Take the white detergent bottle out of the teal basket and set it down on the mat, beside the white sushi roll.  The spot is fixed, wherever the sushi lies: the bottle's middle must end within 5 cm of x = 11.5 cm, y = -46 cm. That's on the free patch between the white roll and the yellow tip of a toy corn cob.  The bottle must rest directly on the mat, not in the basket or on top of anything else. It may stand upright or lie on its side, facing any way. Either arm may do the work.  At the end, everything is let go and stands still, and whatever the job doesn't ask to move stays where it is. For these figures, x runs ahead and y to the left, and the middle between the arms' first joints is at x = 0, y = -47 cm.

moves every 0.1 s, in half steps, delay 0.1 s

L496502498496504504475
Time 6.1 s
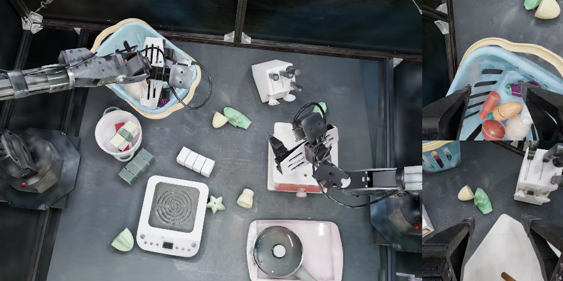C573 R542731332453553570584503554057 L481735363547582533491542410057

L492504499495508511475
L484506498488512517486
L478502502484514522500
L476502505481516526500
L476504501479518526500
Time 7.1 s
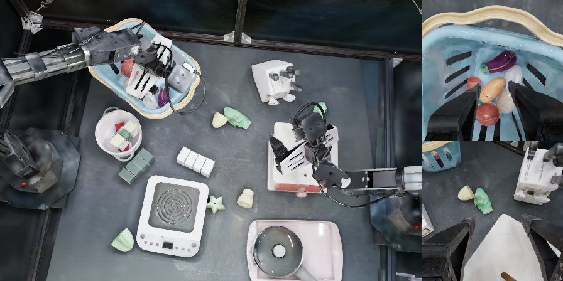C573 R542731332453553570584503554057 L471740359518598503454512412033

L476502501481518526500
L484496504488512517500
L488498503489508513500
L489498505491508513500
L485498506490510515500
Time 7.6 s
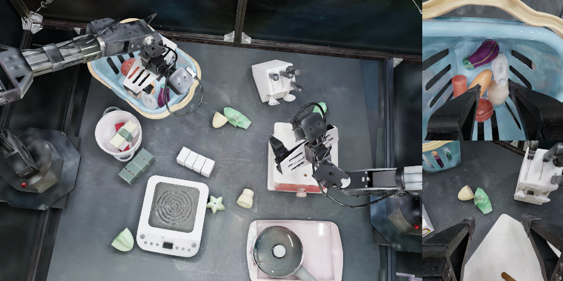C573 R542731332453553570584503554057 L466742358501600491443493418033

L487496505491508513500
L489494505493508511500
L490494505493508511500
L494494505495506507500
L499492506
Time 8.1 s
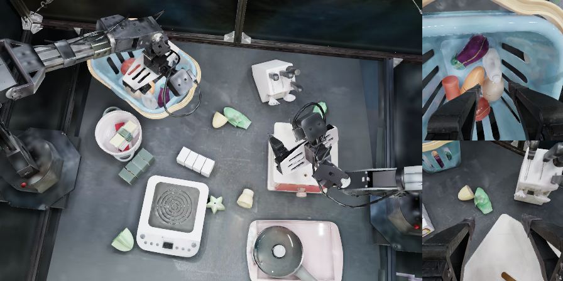C573 R542731332453553570584503554057 L463743358489598485439481423033

L501490508
L501490508
L501492508
L503490508
L501492506
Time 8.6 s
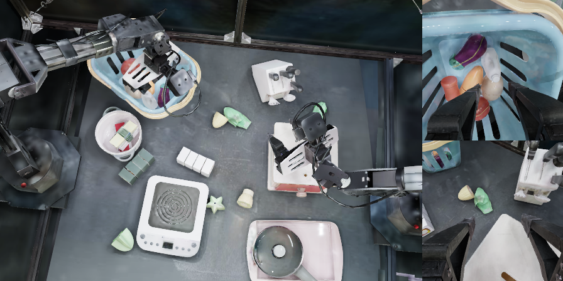C573 R542731332453553570584503554057 L463742358488598485438480424033

L500496504
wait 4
L498508498
L496516498
L489536495
L483552490
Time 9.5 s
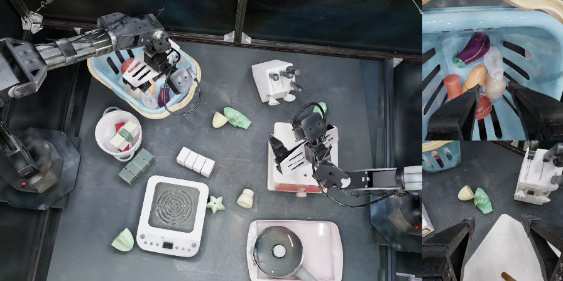C573 R542731332453553570584503554057 L463743359489598485438482424033

L483556490
L485554490
L487546489
L487540487
L491528489
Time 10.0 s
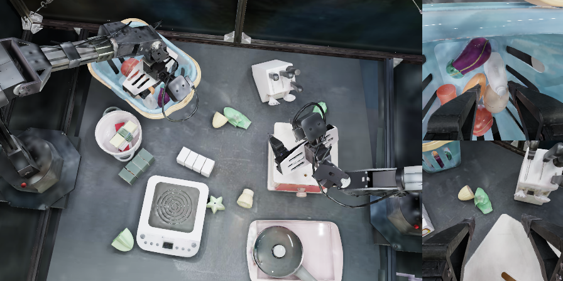C573 R542731332453553570584503554057 L462752358490598486438483424033

L491520493
L493512493
L491510493
L491510493
L491510491
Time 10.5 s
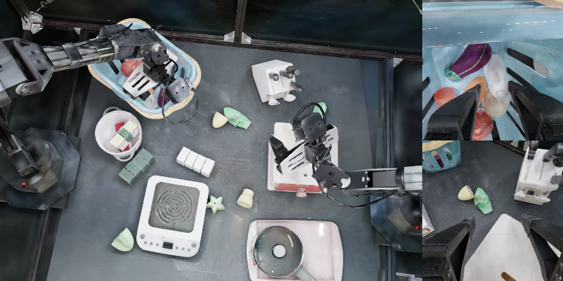C573 R542731332453553570584503554057 L461753358490598485438482424033

L493508493
L496506496
L500504498500500500467
L500500498500500500467
L500500500500500500478
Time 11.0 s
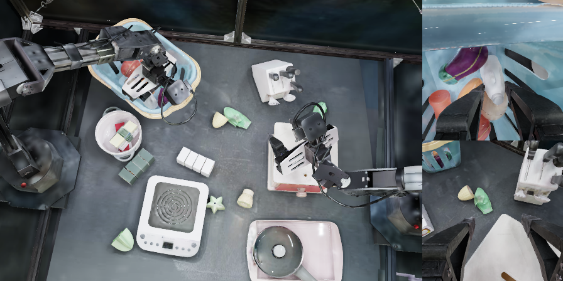C573 R542731332453553570584503554057 L460755357489598485438481424022

L500500498500500500479
L500500498500500500479
L500498500500500500479
L502484502
L502472504
L509434511
L520396522
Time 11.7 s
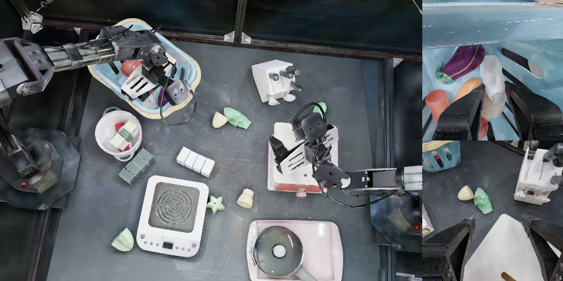C573 R542731332453553570584503554057 L460753357487598483439479424021

L527366527504500496490
L529352527506500495490
L534356520506498495490
L540360512506498495490
L537392504503500494490
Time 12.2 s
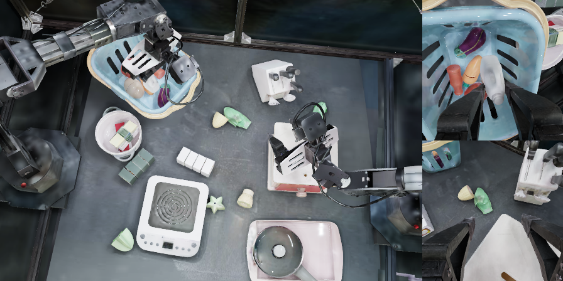C573 R542731332453553570584503554057 L465729361487598483439478424021

L530424499504500496490
L522456498
L514474498
L510488501
L508492501
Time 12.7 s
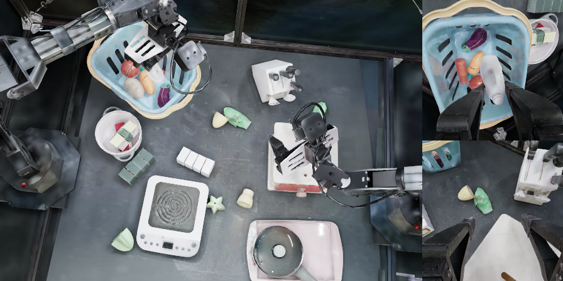C573 R542731332453553570584503554057 L468717360488598484439480423021

L508492501
L508492501
L506494499
L504496500
hold
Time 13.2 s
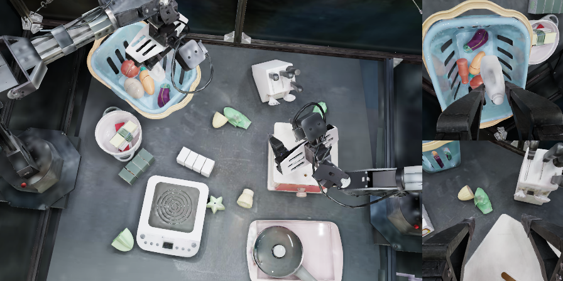C573 R542731332453553570584503554057 L469716361488598484439481423021

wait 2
L509498493500504498490
L518498484500508498490
L538500464502514498490
L553502450502520498490
L551502452502518498490
L553500452502518496490
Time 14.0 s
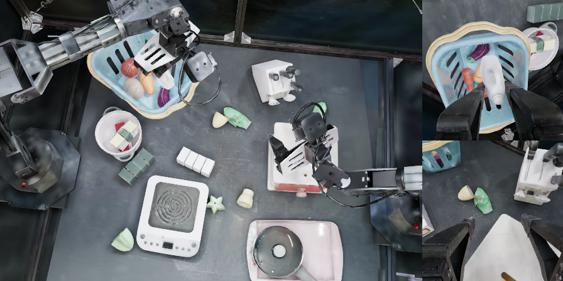C573 R542731332453553570584503554057 L476716354489598487432482429021

L555500452502518496490
L561502447502522496490
L542502461502516498490
L542502459502514498490
L550500458502516498490
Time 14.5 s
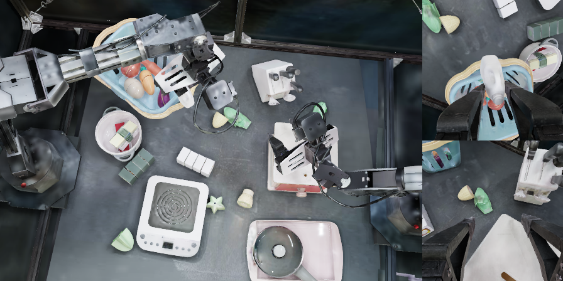C573 R542731332453553570584503554057 L487716344489599489422485439021

L559500449502520498490
L540498461502516498490
L538512462502514498490
L544524463502514496490
L552534456502518498490
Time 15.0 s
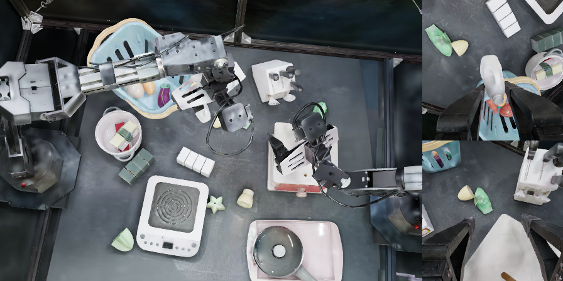C573 R542731332453553570584503554057 L497718335489599492416487448021

L544550457502516498490
L533564470502512498490
L524574481500508498490
L509556491
L504558496
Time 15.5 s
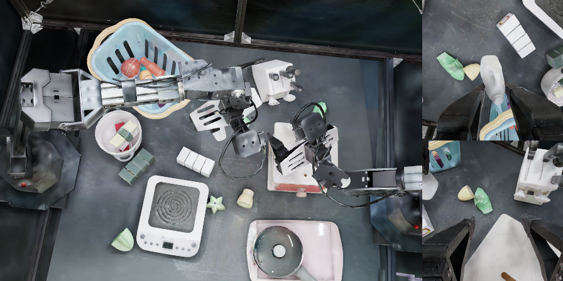C573 R542731332453553570584503554057 L505729328491599494411489455021

L501568494
L499580494
L499558494
L498552496
L498548496
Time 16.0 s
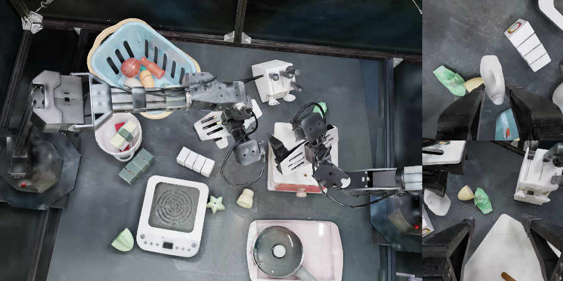C573 R542731332453553570584503554057 L507742327491599494411489456021

L496548496
L497540494
L496532496
L496528496
L494518499
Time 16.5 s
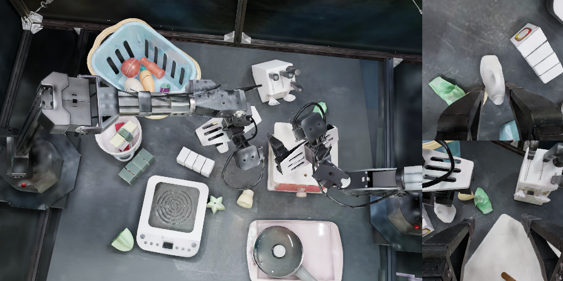C573 R542731332453553570584503554057 L507750327491599494411489456021

L494516497
L494516497
L493520495
L494520497
L496516498
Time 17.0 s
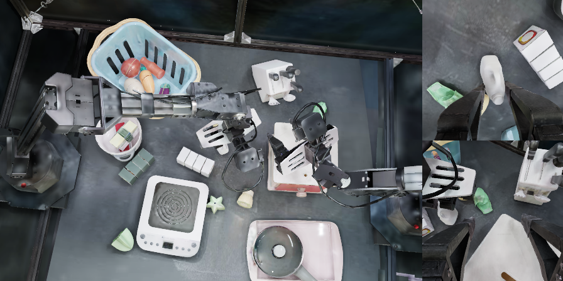C573 R542731332453553570584503554057 L508754327491599494411489456021

L494510499
L494506497
L494502497
L494502499
L494504499
L494502499
L496502498
L494502497
L494502501
L494502497
L494502501
L496500498
L494502499
L494502499
L494502497
L496500498
L494502499
L494502497
L494502497
L494502499500500500519
L494502499500500500519
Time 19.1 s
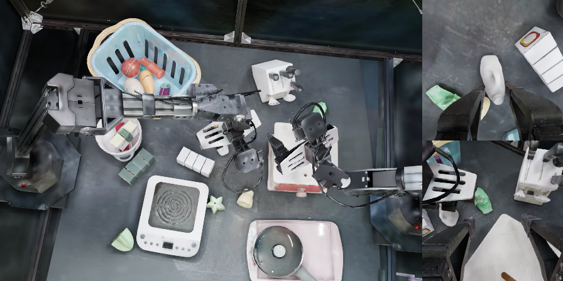C573 R542731332453553570584503554057 L508755327491599494411489456022

L494500499500500502516
L500496500
L504494500
L504494502
L504496500
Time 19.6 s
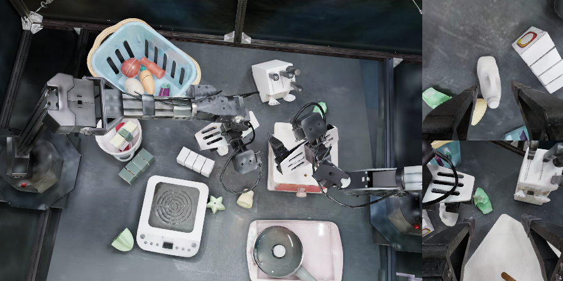C573 R542731332453553570584503554057 L506756326489599494411488456039

L502482502500500498517
L502466504500500498517
L499434506500500498510
L499400508
L501404508
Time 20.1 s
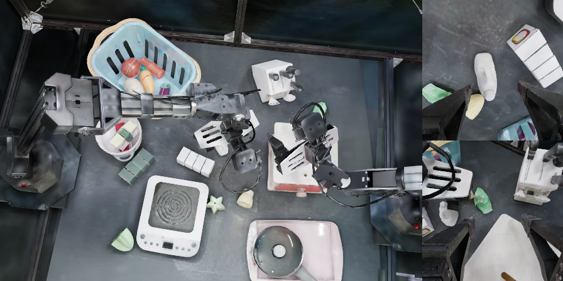C573 R542731332453553570584503554057 L506751326488599493411486457056

L501422508
L501456508
L503472508
L503482508
L503484510
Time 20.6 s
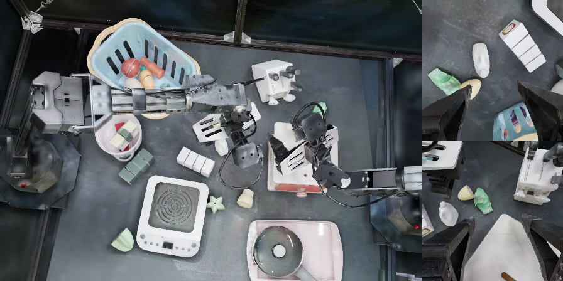C573 R542731332453553570584503554057 L505742326488599493411486457056

L503484508
L503484508
L503488508
L501494506
L500496504
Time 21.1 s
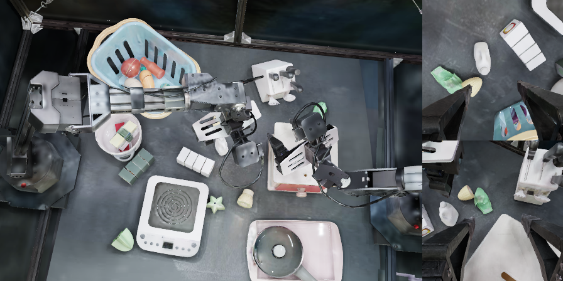C573 R542731332453553570584503554057 L506740327490599493411488457056

hold
hold
hold
hold
hold
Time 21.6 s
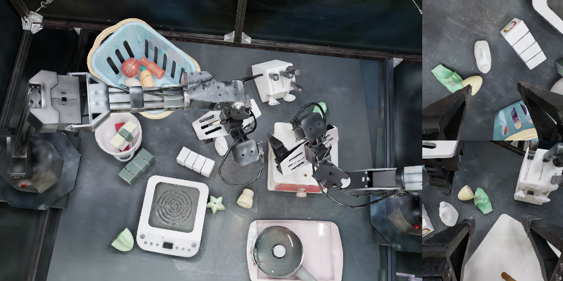C573 R542731332453553570584503554057 L506740327490599494411488457056

hold
hold
hold
hold
hold
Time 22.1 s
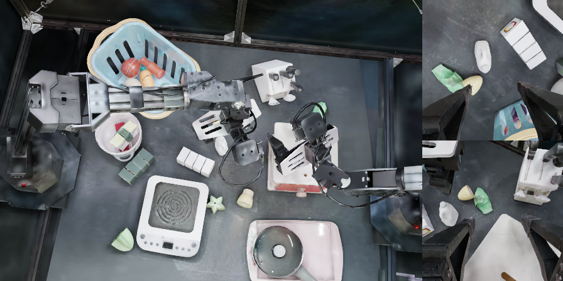C573 R542731332453553570584503554057 L506740327490599494411488457056

hold
hold
hold
hold
hold
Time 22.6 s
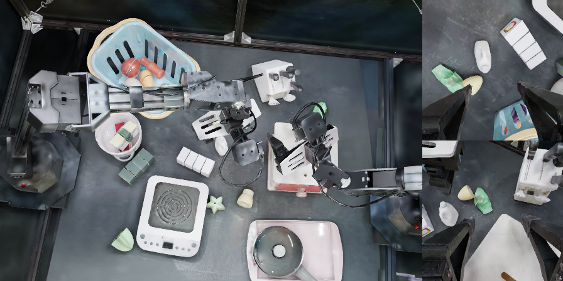C573 R542731332453553570584503554057 L506740327490599494411488457056

done
